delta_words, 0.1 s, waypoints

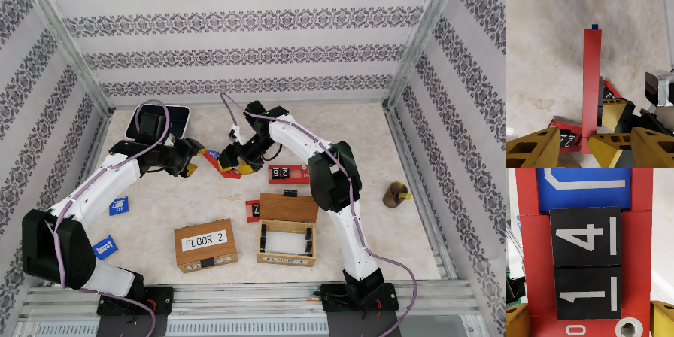R -89 776 517, -69 68 -26, 60 73 33, 70. L -182 714 517, 50 74 45, 50 -67 55, 44. Camera 893, -2 83 56, 100 3 0

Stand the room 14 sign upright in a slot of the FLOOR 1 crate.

R right 0 tipaway 1 close 11 L right 6 down 10 away 6 tipnear 1 cw 1 tipleft 1 open 1
